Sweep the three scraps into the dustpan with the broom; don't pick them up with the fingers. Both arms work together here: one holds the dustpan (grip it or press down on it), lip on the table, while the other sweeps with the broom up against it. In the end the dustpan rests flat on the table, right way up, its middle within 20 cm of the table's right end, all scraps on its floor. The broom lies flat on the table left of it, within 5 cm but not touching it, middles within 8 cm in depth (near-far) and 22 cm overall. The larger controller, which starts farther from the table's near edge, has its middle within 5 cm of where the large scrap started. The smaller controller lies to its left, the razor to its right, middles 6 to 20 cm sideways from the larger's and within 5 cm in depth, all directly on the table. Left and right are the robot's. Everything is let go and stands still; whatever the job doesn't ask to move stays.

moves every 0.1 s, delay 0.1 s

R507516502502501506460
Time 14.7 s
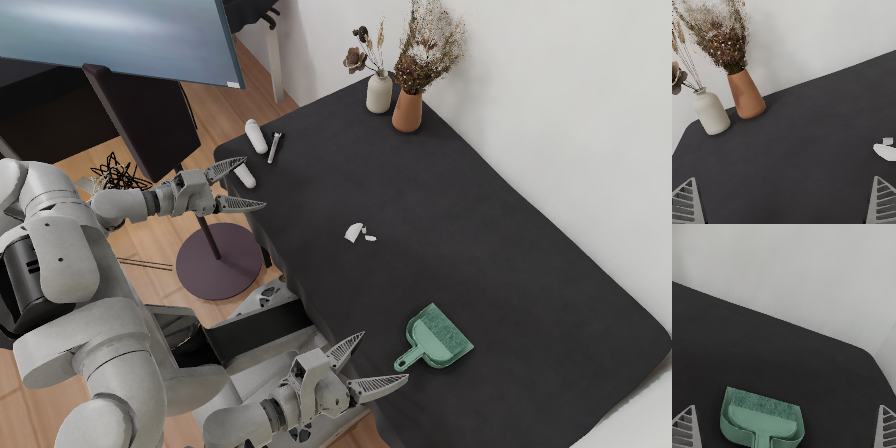C558 R525733317581533548558467426119e413686205 L451734427579536549540530413118e320698327

R515533505505502513460
R527548508507503519464
R534557510509503522490
R531542508507502516495
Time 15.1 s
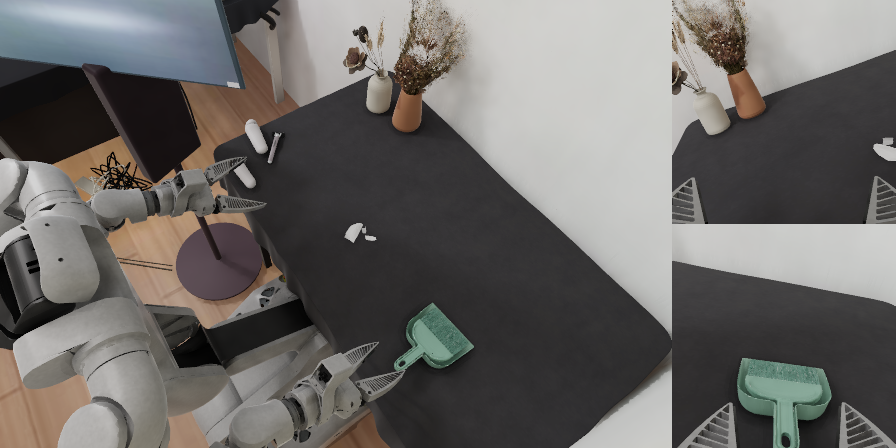C558 R530750319573548549561487422067e419696208 L451734427579536549540530413118e320698327

R524526506504501510500
R511513504502500506500
R505504502
hold
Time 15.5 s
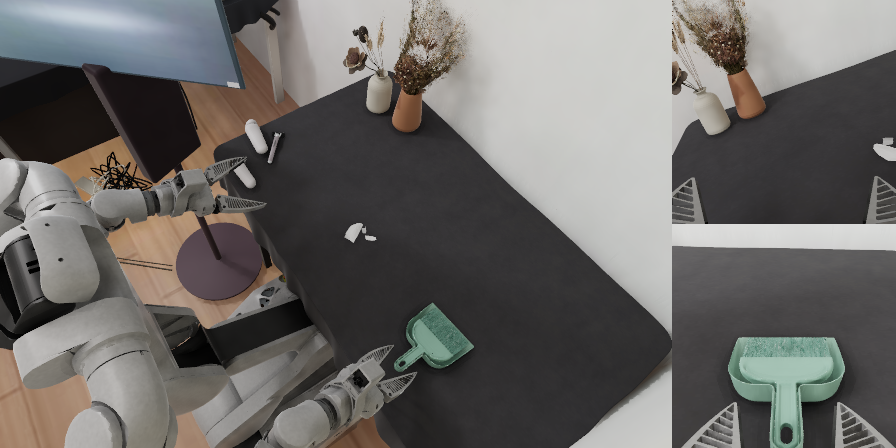C558 R537760321566554551561500421064e428706213 L451734427579536549540530413118e320698327

hold
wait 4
R502506502499500501500
R505513503497500503500
R507521506495500506500
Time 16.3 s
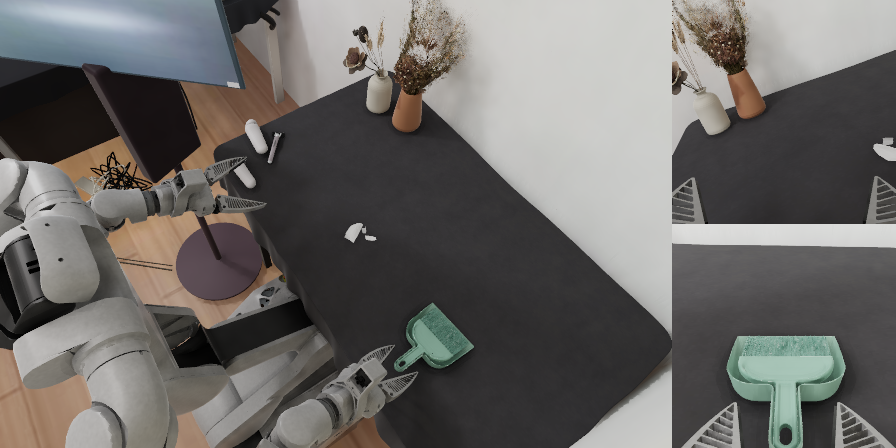C558 R538762322565556551561500421064e430707213 L451734427579536549540530413118e320698327

R510523508494500507500
R511516507495500504500
R510509505497500502500
R505505503
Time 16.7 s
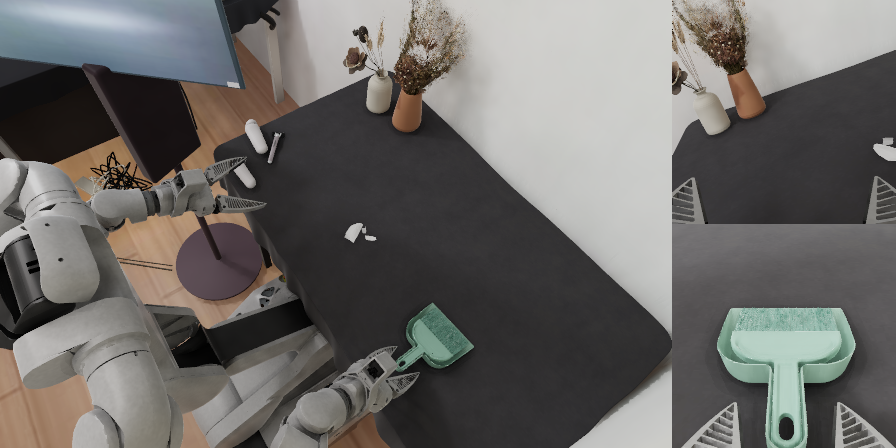C558 R541771324560565546561500421064e441712217 L451734427579536549540530413118e320698327

R502501501
hold
hold
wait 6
R500500501500500500460 L500500500500500500460
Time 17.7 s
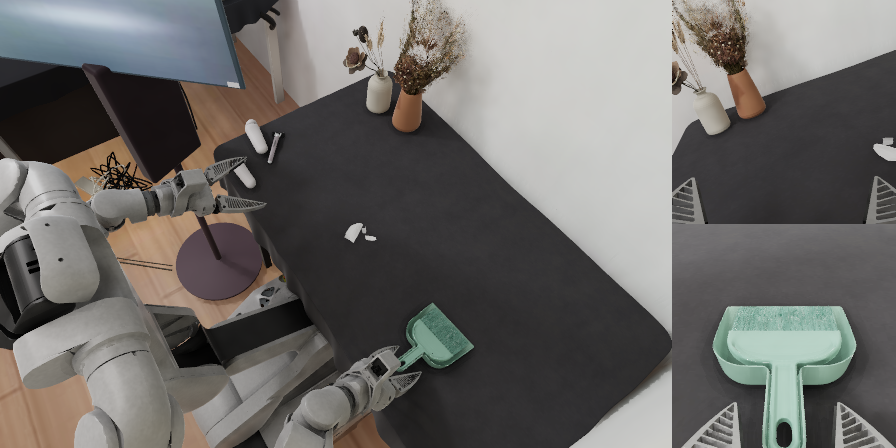C558 R541771324560565546561499421064e443712218 L451734427579536549540530413118e320698327

R500500500500500500460 L500500500500500500460
R501500500500500500460 L500500500500500500460
R501499500500500500470 L500500500500500500475
R501499500500500500470 L500500500500500500482
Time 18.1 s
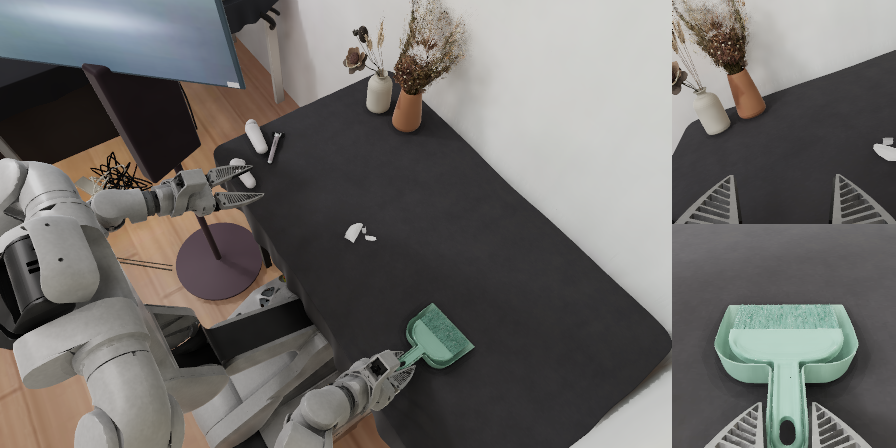C558 R541771324560566546561500421030e443712218 L451734427579536549540530413060e320698327

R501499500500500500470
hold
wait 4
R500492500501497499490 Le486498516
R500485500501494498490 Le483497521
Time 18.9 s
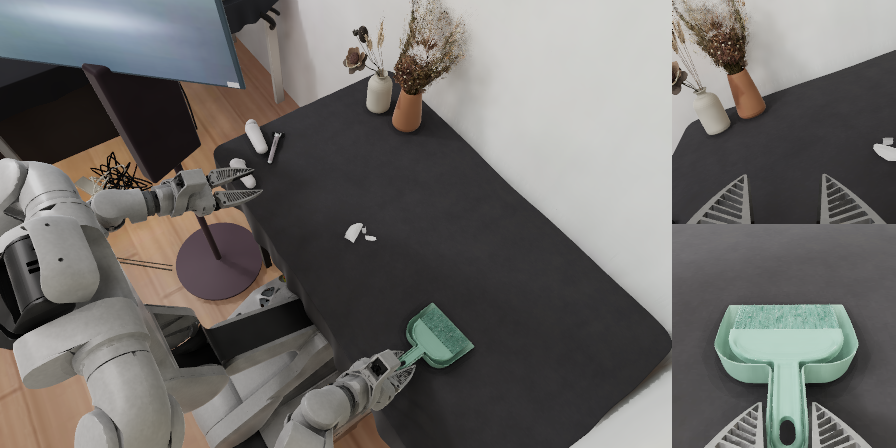C558 R542770324560565547562500421030e443712218 L451734427579536549540529413048e319698328

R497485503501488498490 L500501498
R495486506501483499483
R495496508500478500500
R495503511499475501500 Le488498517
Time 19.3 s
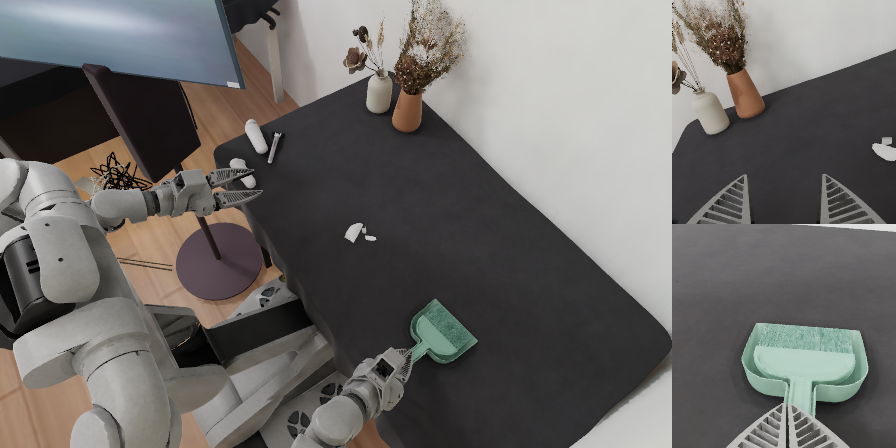C558 R541763327551562559576500435000e445706214 L451734427579536549540529413048e316697332

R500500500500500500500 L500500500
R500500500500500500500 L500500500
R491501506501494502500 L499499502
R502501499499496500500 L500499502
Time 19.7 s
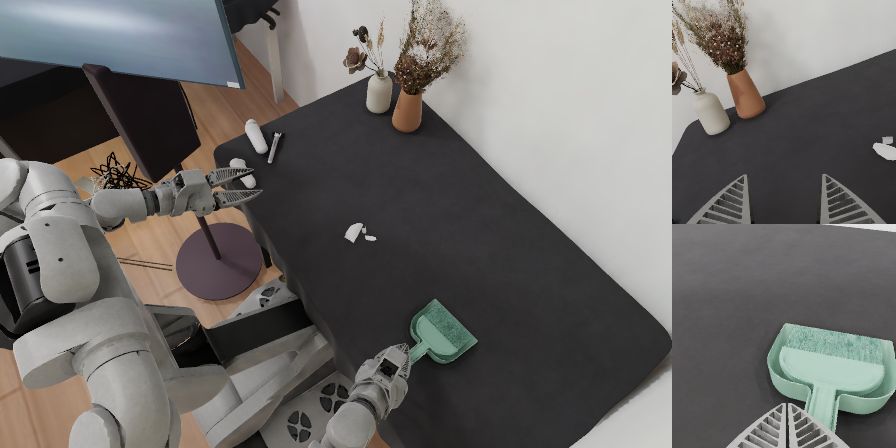C558 R540763330543563565583501445000e448702212 L451734427579536549539530413048e314696334

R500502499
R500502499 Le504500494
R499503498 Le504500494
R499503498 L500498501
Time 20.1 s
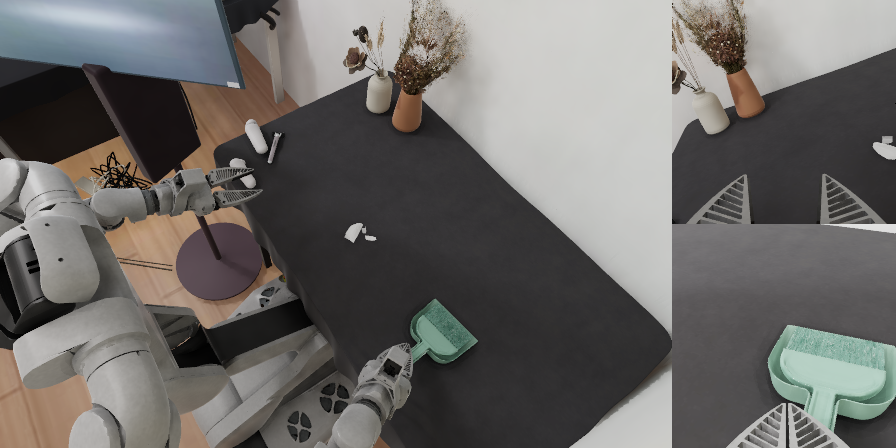C558 R540762330541563566584501446000e450701212 L450734427579537549539530413048e315697334

R499502499
hold
hold
hold
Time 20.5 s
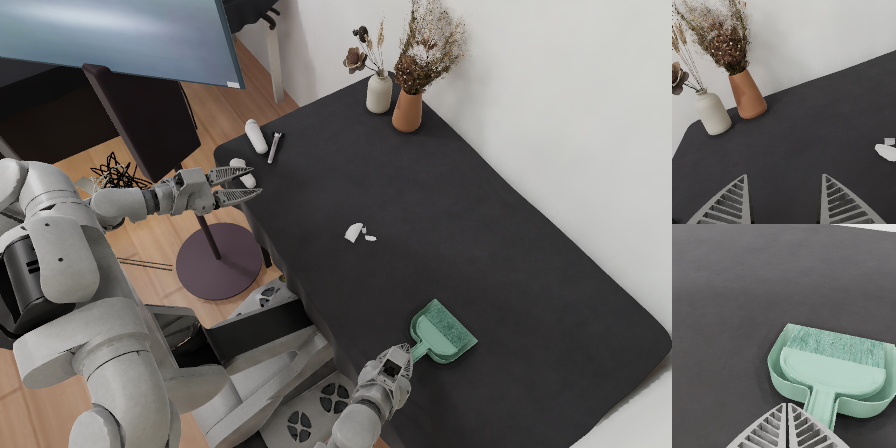C558 R540763330541563566584501446000e449702212 L450733427579536549540530413048e315697333

R501501497500504499540
R502500495501508499540
R500499495501511499540
R500498494501513500530
R501497495502513499521
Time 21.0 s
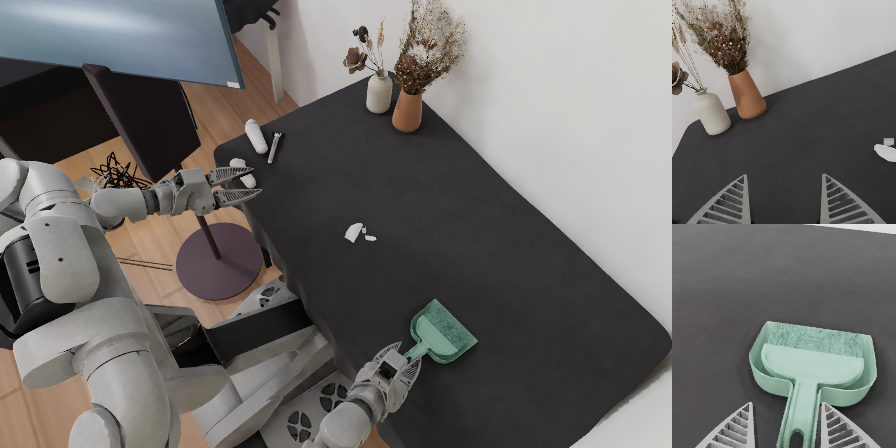C558 R541763327551562560577499436049e445704213 L451733427579536549540529413048e315697333

R503495495502514498510
R504500499501511500500
R505505503500507501500
R507512505499503502500
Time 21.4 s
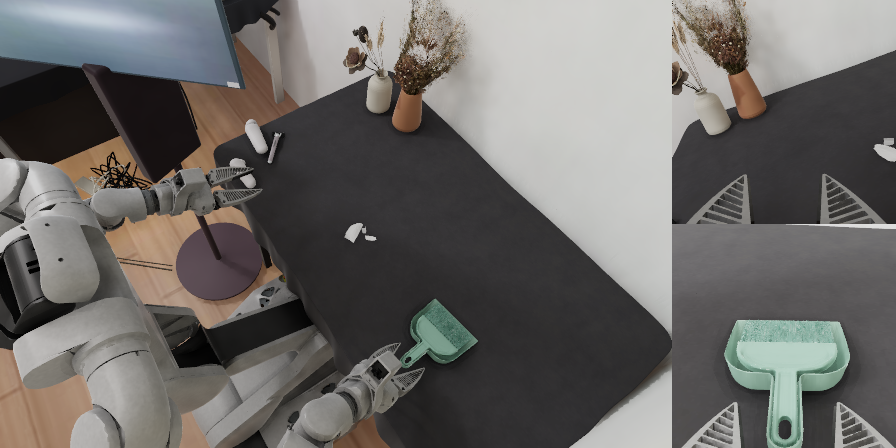C558 R542765324560562550565499424064e441709215 L451733427579536549540529413048e315697333

R508517506498501503500
R508513505498500502500
R507507504499500501500
R503503503
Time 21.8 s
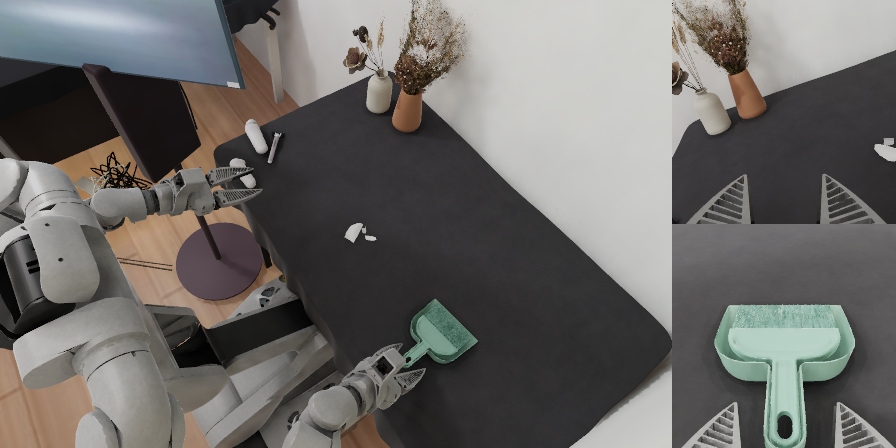C558 R544771326559565548563499423064e445712218 L451733427579536549540530413048e315697333

R502500502
hold
hold
hold
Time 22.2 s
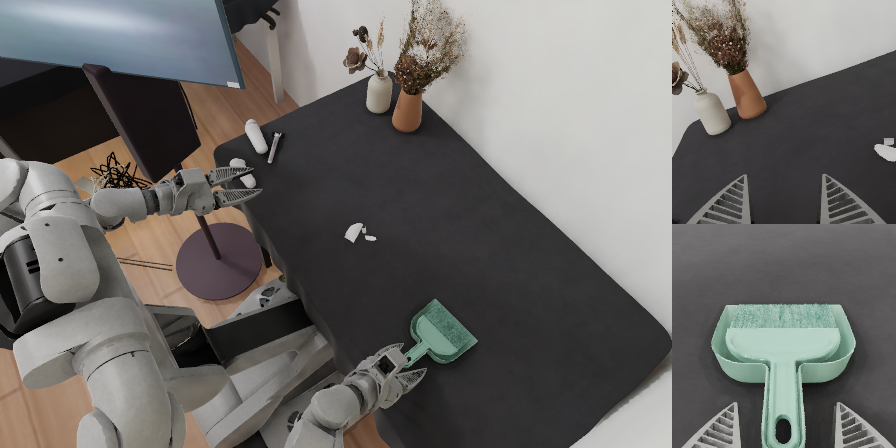C558 R545772326559565548563499423064e446712219 L451733427579536549540530413048e315697333

hold
hold
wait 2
R500500500500500500460
R500500500500500500460
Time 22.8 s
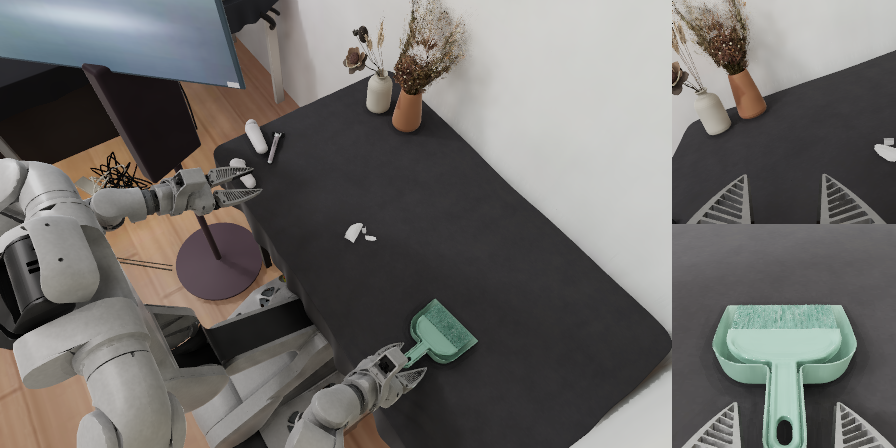C558 R545772326559565548563499423055e447712219 L451733427579536549540530413048e315697333

R500500500500500500460
R500500500500500500470
R500500500500500500470
R500500500500500500470
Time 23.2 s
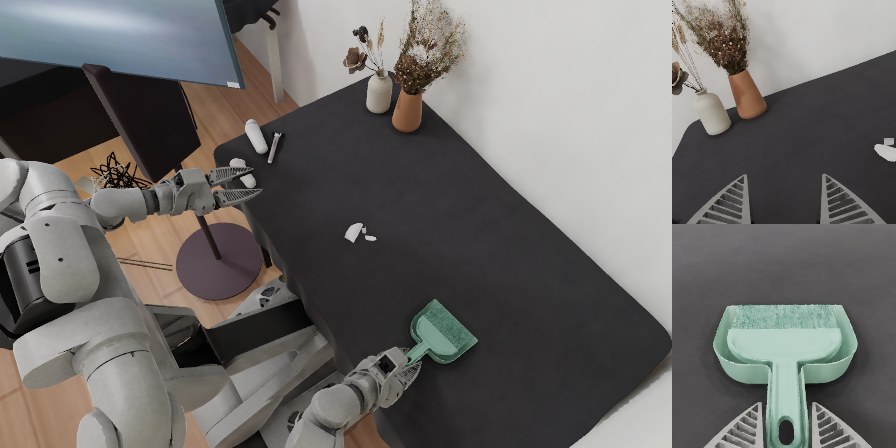C558 R545772326559565548563499423030e447712219 L451733427579536549540530413048e315697333

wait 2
R500493500500496499490
R499485500501493499490 Le493498510
R498483501501488499490 Le491497512
R495485504501484499490
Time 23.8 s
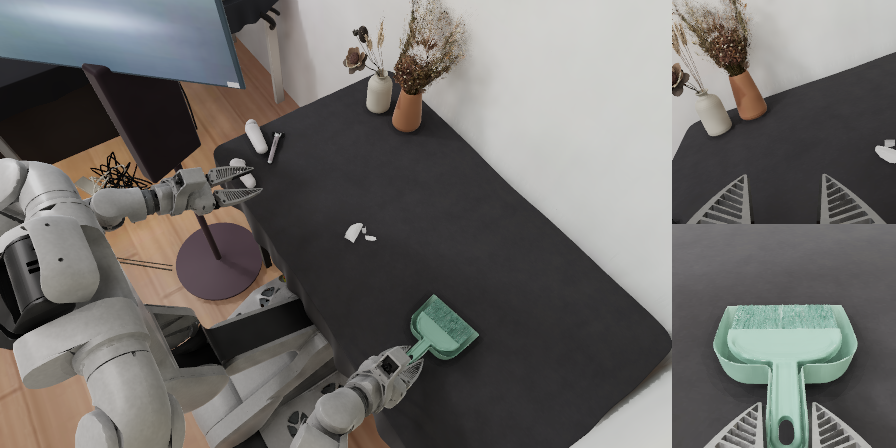C558 R545767327556564553569500427030e448709217 L451733427579536549540530413048e314697334

R495493507500479499490
R495499511499475500490
R496501512499474500490
R498499513499474499490
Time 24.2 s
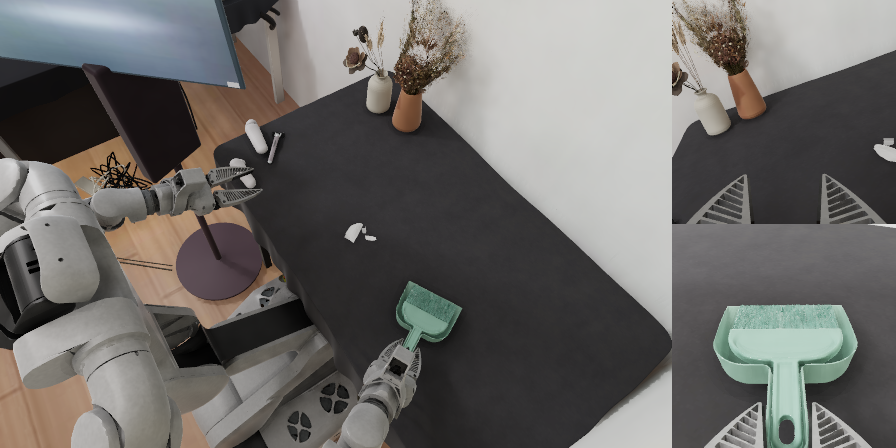C558 R542765332533564570590501456030e457700214 L451733427579536549540530413048e313697336

R499498515499474499490 L504501498499501500500e496503512
R500496516499473498490 L508502494499503501500e497508515
R503493516500473497490e546486519 L522504484497510503500
R506491517500473496490e544498526 L533507477495515504500
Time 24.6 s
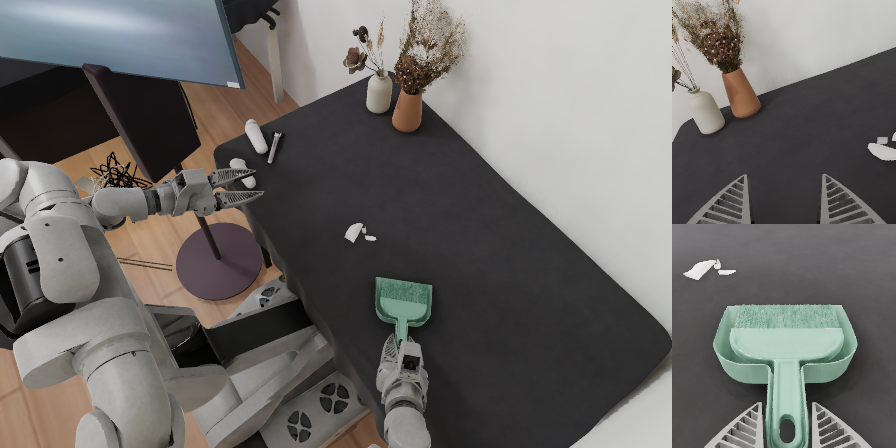C558 R537768336507565575599504488030e470693217 L453735425581539545536528411048e313700342

R514481521501474495490 L544506472495518505500
R516475524502472494490e540532549 L550505468495521506500
R514476527503470495490e542538562 L552503468496522507500
R510477532503469496490e545531571 L552503471497522508500
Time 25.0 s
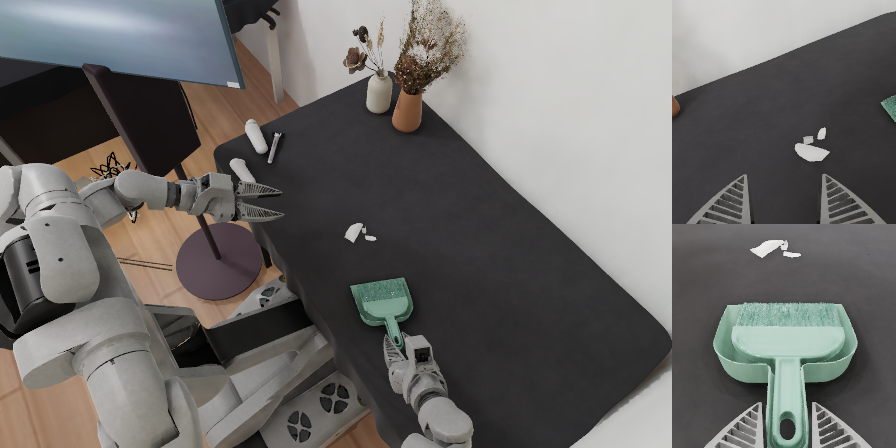C558 R535770339478567571596504526030e485698231 L471741410585551515505519402048e327719372

R514478533499473494490e548509567 L551504472498522508500
R521478532496478492490 L551504474499522508500e579504590
R521476525493486490490 L550505475500522509500
R523471520491491488490 L550503478501521509500
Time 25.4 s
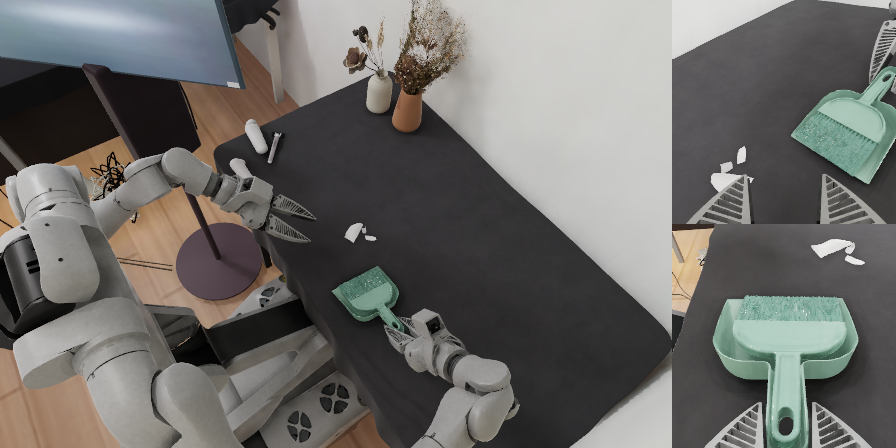C558 R536769347461573557585504553030e498701249 L487745396578561488475513404048e352726404

R512472516491495490490 L550503479502521509500
R504473512491498491490 L550503479502521509500
R502478505492499492490 L550501481503520508500
R502482500493499493490e509477499 L551500480503520507500
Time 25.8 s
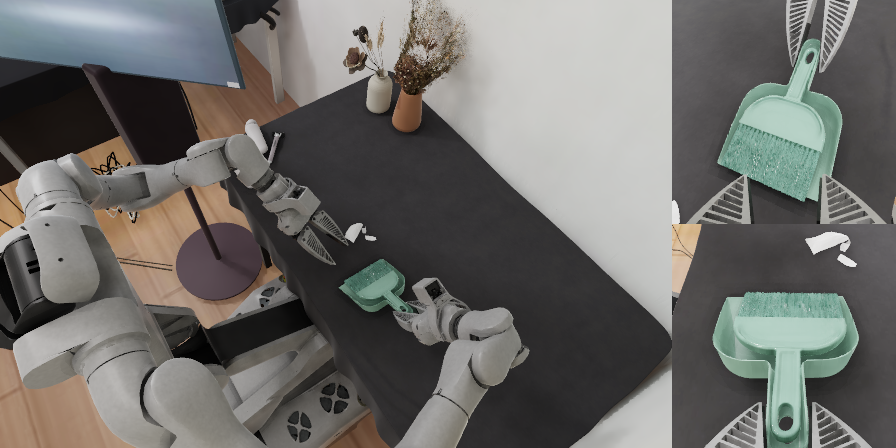C558 R539760351468584545582501557030e506691254 L505751382561572465445506417048e383716425

R505482497493500494490e509477499 L551500478504521507500e578444524
R508477499494500494490 L552499477504522507500e580436514
R506483499496500495490 L546493492505515504500
R504489499498499496490 L534490493504510502500
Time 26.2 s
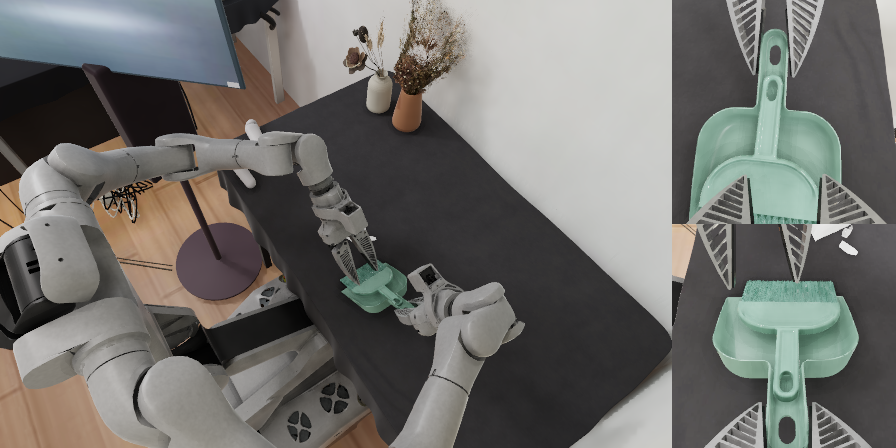C558 R540755350474589536582501557030e509684254 L521755371538579453423500437048e410698432

R502495499 L517493494502505500500
R501498500e502492500 L508495499e507489502
Re502494500 L502498501e501493503
R502495502 L502499504
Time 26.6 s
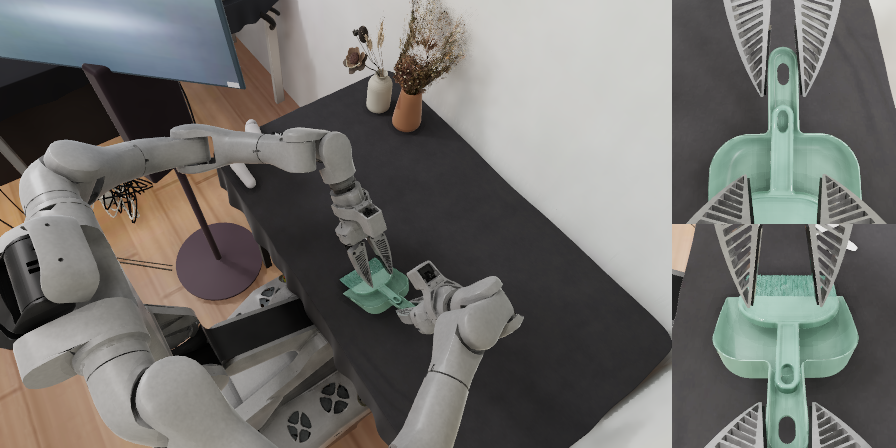C558 R541754349476591534582500557030e510682254 L527753369534581452419500442048e420691431

R500497502 L501499502
R499498502
hold
hold
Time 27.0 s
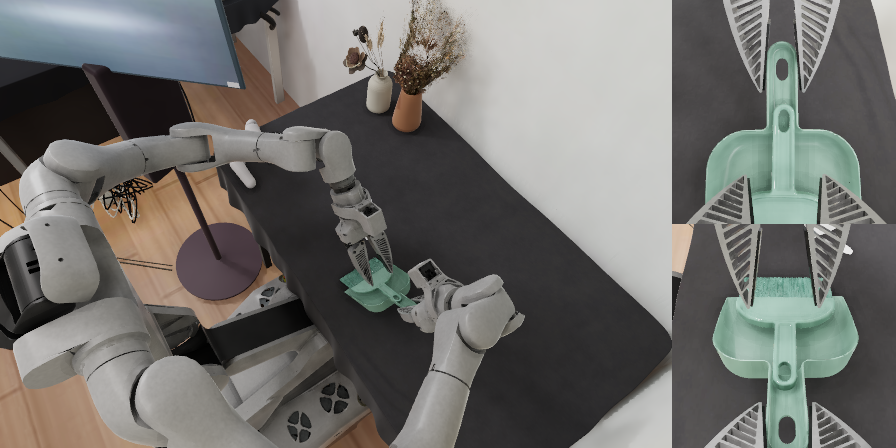C558 R541753350476591535582499558030e510681254 L527753369534581452419500442048e420690431

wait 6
L503505496501501502494
L505510493503501503494
L509514488504501503500
L512517487505500504500e526483487
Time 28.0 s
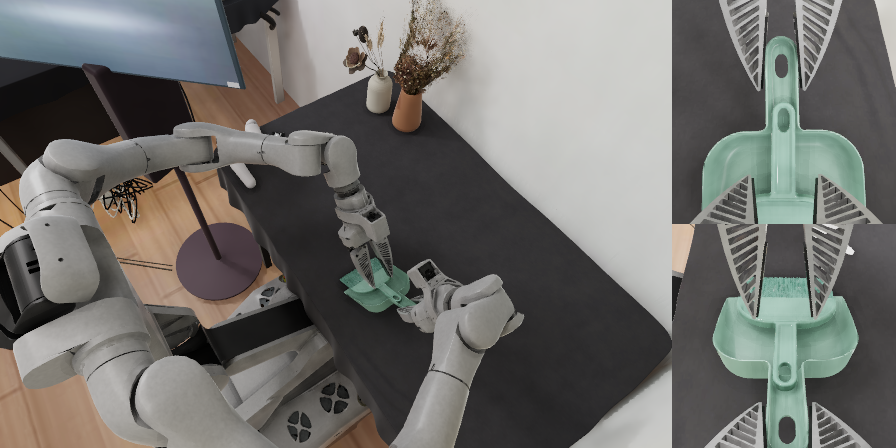C558 R541753350476591535582499558030e510681254 L528756368532583454418500443042e424688429

L510514489505500503500e523480490
L510505496504500501500
L506501499
L502500499
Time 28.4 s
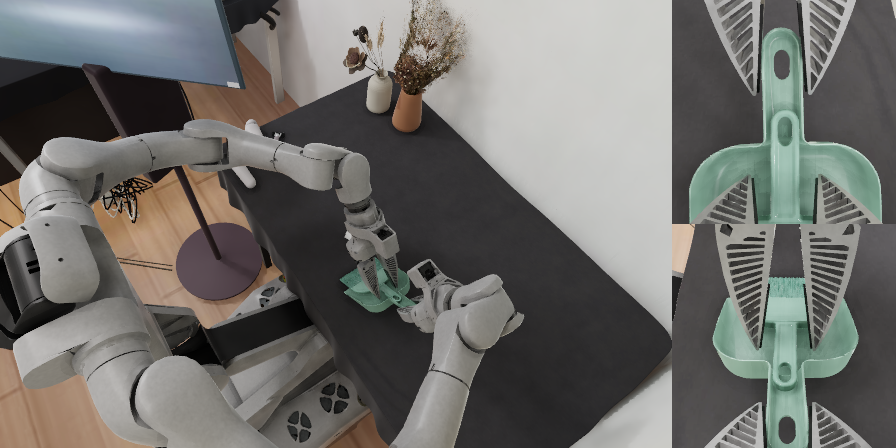C558 R541753350476591535582499558030e510681254 L531762364528587459417500444042e430683426

hold
hold
hold
L501500500500499500460
L501500500500499500460
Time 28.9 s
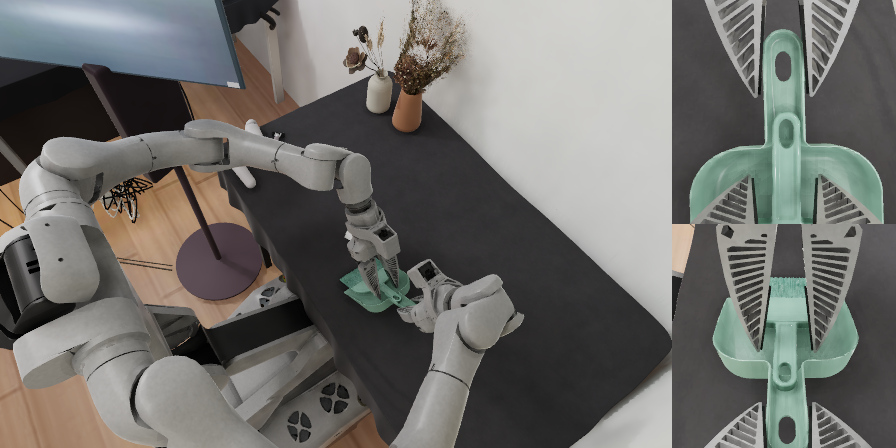C558 R541753350476591535582499558030e510681254 L532762364528587459418500443033e431683426

L500500500500500501476
L500500499500500500481
L500500500500500500481
L500500500500500500481
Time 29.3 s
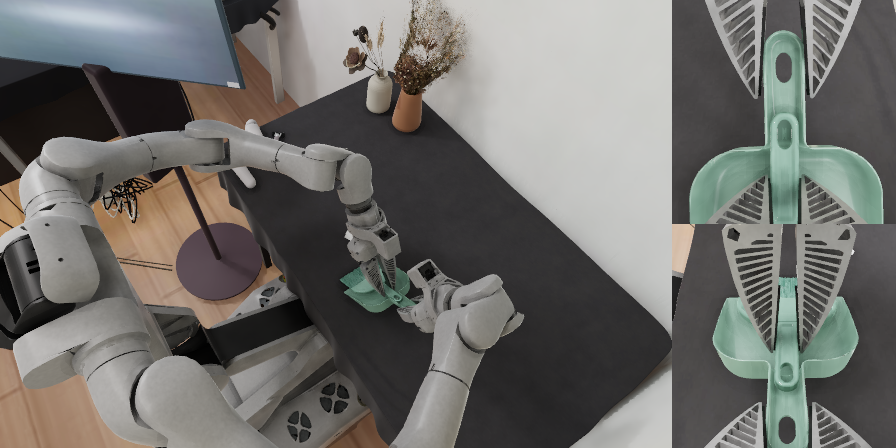C558 R541753350476591535582499558030e510681254 L532762363528587459418500443019e431683425

hold
L500499502
L500493506498496498490
Re502490499 L500488511496493497490
Re503487499 L499483518493489495490e471513518
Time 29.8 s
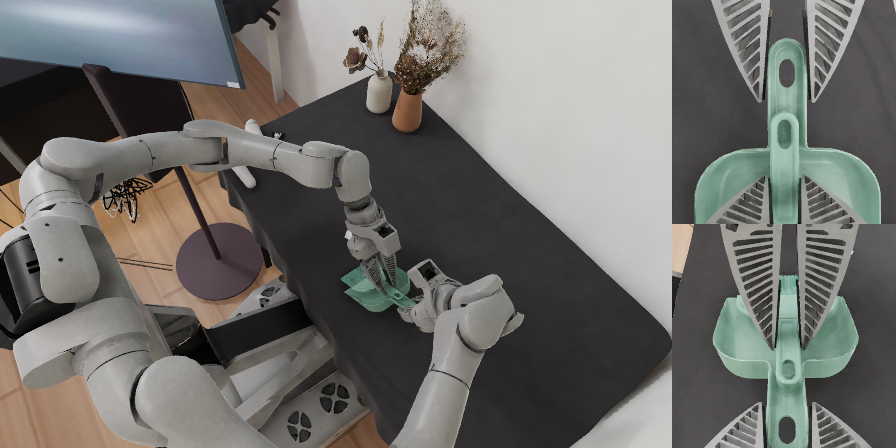C558 R540754350475591534582500558030e510680254 L532759365531585458419500441019e428684427

R507491503 L497478521490486493490e461520519
R503496501 L492480526489485491490
R500502498 L486487523488485490490
R501504498500501502490 L481495520488485488490
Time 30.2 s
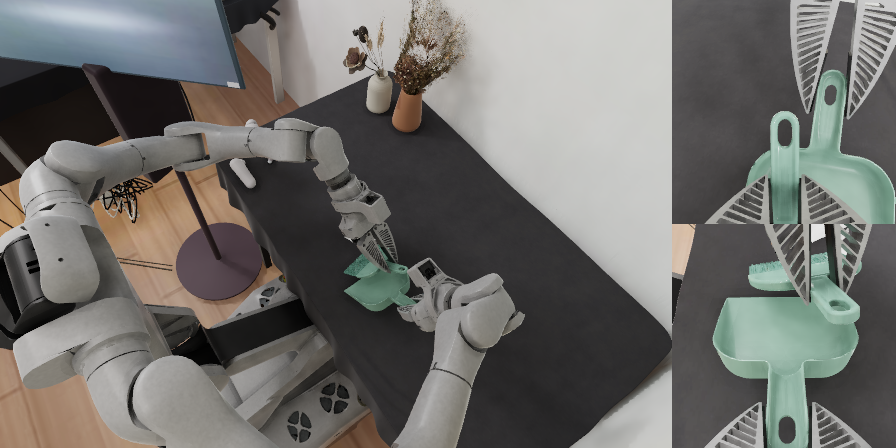C558 R541752350476591535581499558030e510678253 L533747375551573455433501426019e413694432

R503504499502501502490e501490498 L478500517487486487490
R505506499505500504490e500493496 L476502513487487486490
R512502500508500504490 L476501513488487485490
R516508502509501505490 L477500511489487485490
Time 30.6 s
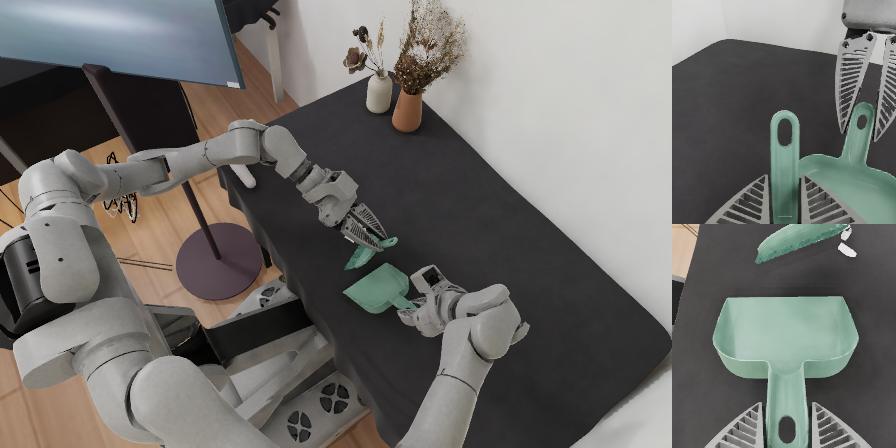C558 R542754350472588539581500558030e510677253 L528741386575552458450502413019e385713428

R515517503509501507490 L478498511489487484490
R519520510508501507490 L478498514490492485490
R522521515507501506490 L478499520492497486490
R519519518506501505490 L478503531494507489490
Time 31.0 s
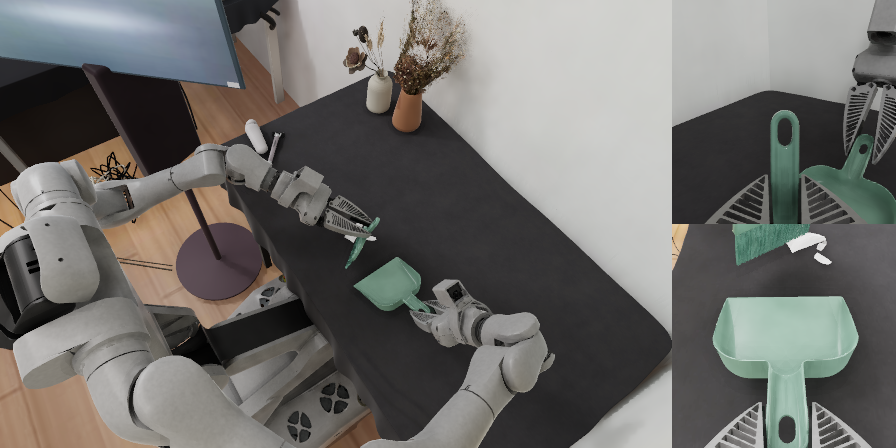C558 R550760352466580549582500557030e511683259 L521738394590528466464501407019e362723415

R516518518505500504490 L477505539495515492490
R509514515e504502535 L480505550497519494490
R513501515501500497490 L483502552497520495490
R506500512499500497490 L489504542498515496490
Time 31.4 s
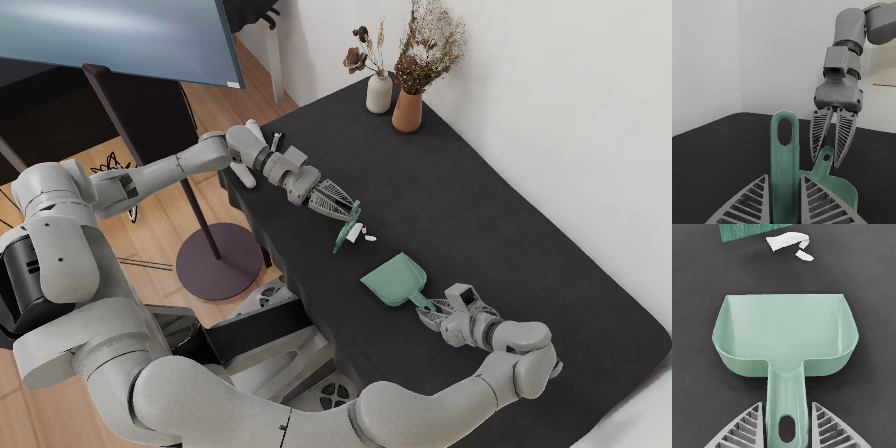C558 R555767357462576553583501556030e512687274 L511741408582516444444498417019e362719420

R501504506498500498490 L495505532499509496490
R500503504 L499506516500504497490e521484517
R501502502498500499490 L503505506e509486513
R502501500 L501502507
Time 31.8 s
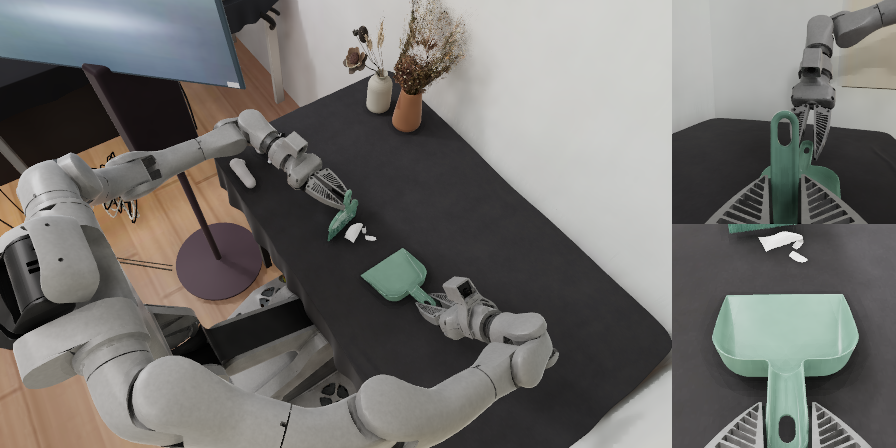C558 R555768360464577552583501556030e513686276 L508745417575513435434499425019e375713428

Re502494496 L501499504
R502500499e502494495 L501498501
R503497501
R502498502 L500498500
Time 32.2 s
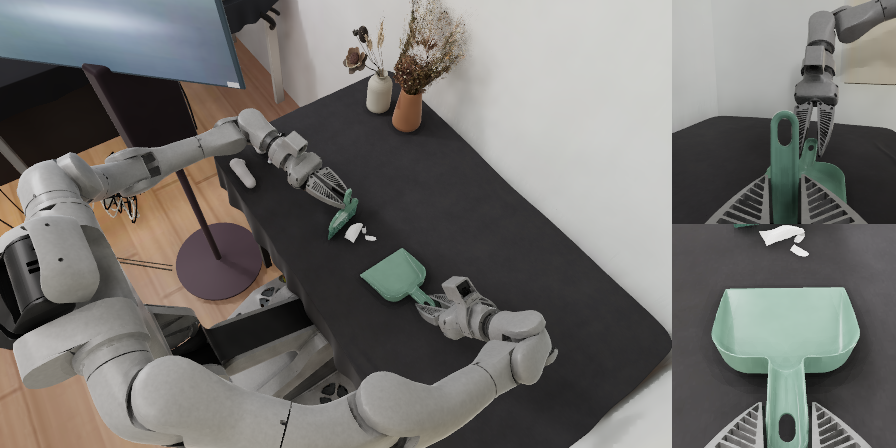C558 R555769360464578551582501557030e513685276 L508745418575513435434499425019e375711430

L500498500
hold
hold
hold
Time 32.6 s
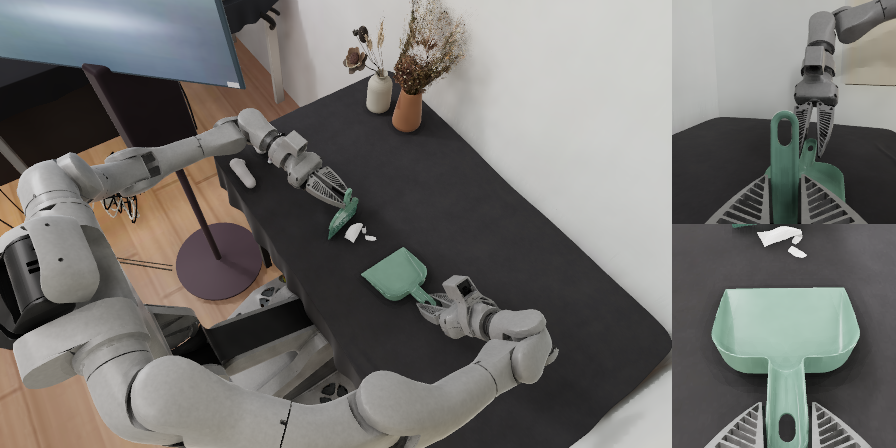C558 R555768360464578551583501556030e513685276 L508745418575513435435500424019e375711430

hold
R500500499499500498490
R500500499498500496490
R501500497497501497490
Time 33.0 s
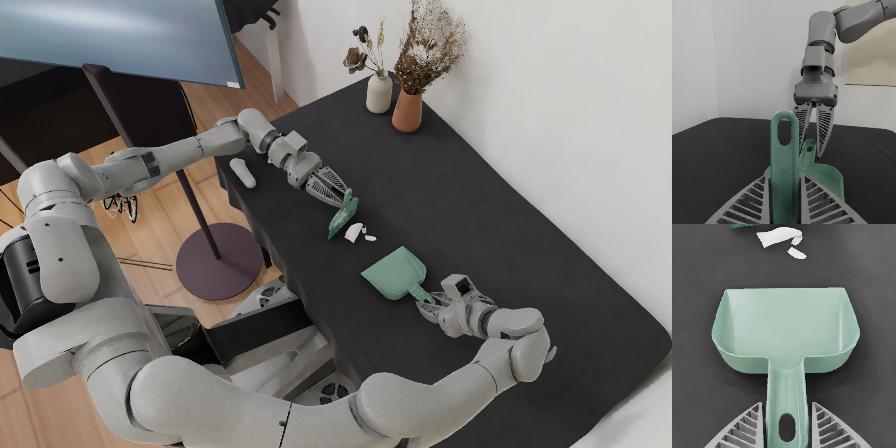C558 R555768360465579551582500557030e513684274 L508745418575513435435500424019e375711430

R501500498497501498490
R501501498497500499490
R501502498
R501502498
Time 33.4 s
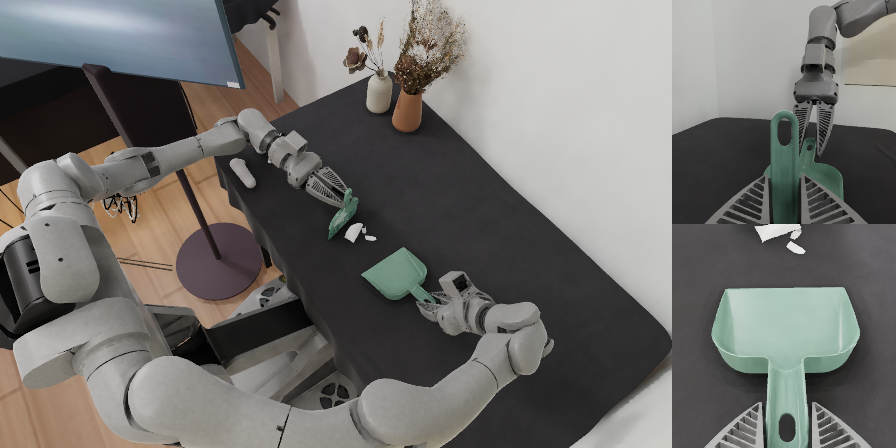C558 R555768360467581549583500556030e514681272 L508745418575513435435500424019e375711430

R501502497e501496497
R501502497e501496496
R501499502
R500500502
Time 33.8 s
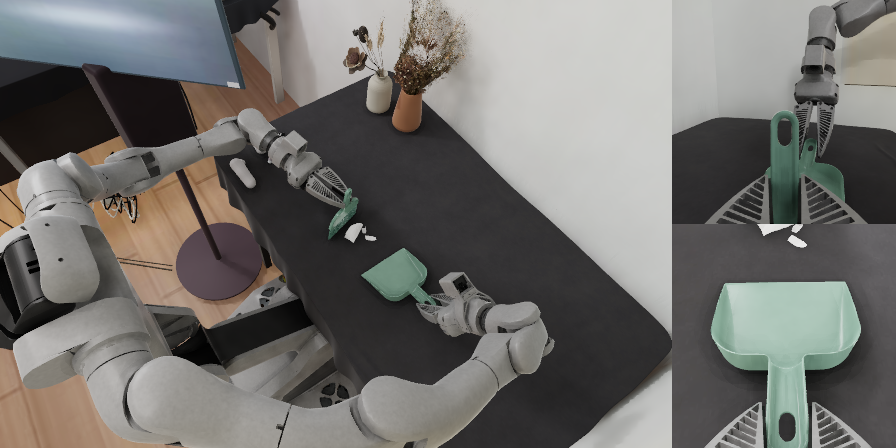C558 R555769359467582548583500556030e514681272 L508745418575513435435500424019e375711430

hold
hold
L500501500
L500503500
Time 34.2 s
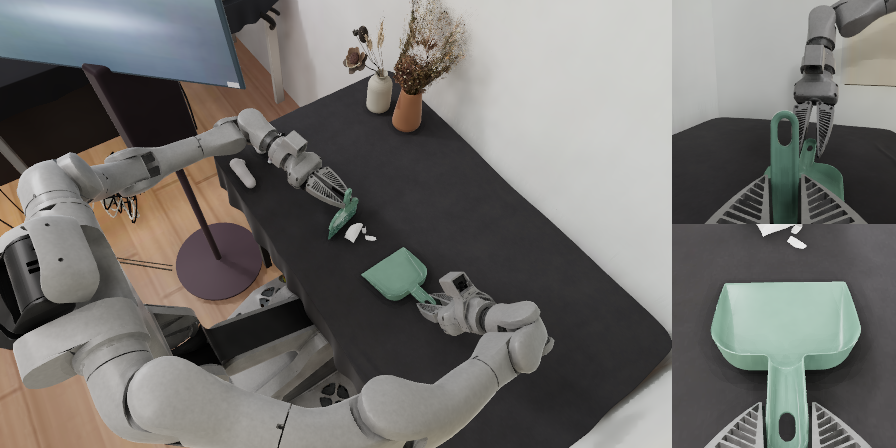C558 R555769360467582548583500556030e514681273 L508745418575513435435500424019e375711430

L500505500
L500505500e503496503
L506504493e507494505
L511504490501501500490
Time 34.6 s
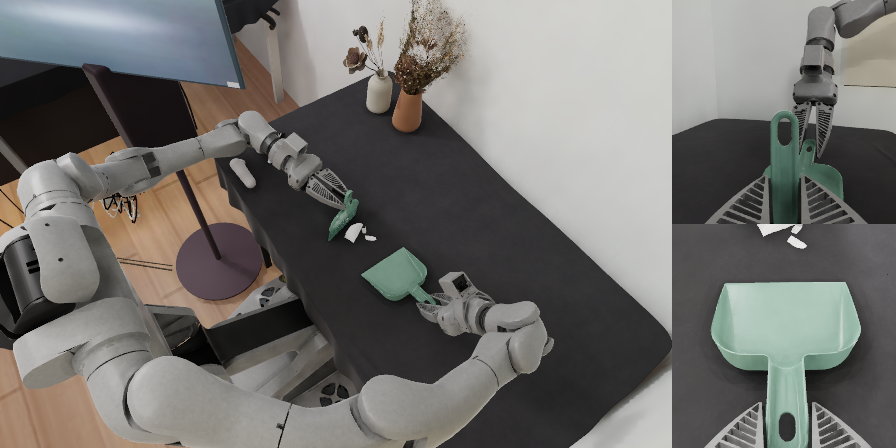C558 R555769360467581548583500556030e514681273 L509745417575511435434499424019e376711430

L514504486501502501490
L516504484
L516504484500502501490
L515504483e516495504
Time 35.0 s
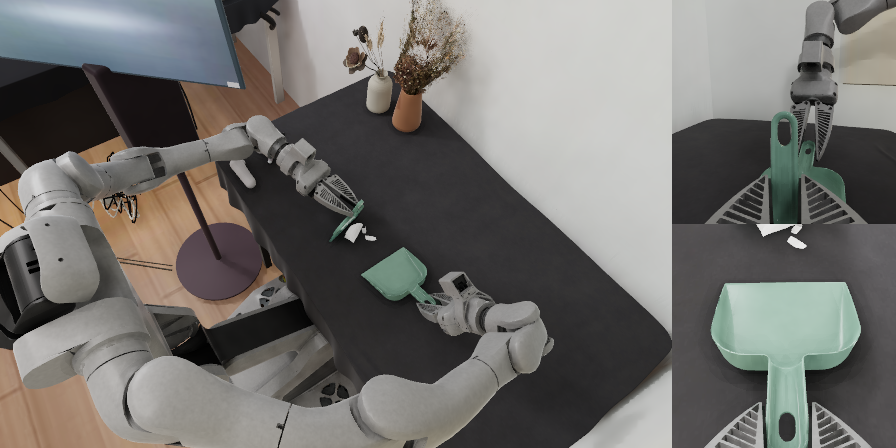C558 R555769360467581548583500556030e514681273 L514746412574512434433500426019e380710430

L516504484500502500490e517493505
L515502488501502500490
L510500495
L510500493
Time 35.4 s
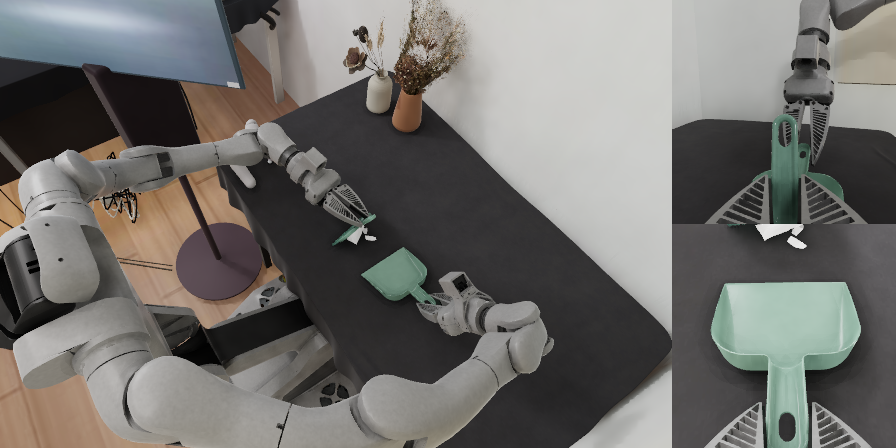C558 R555769360467581548583500556030e514681273 L520748405572512431431499428019e385709431

L510505491501501500490
L510506489
L506504494e510494503
L505502495e509493504
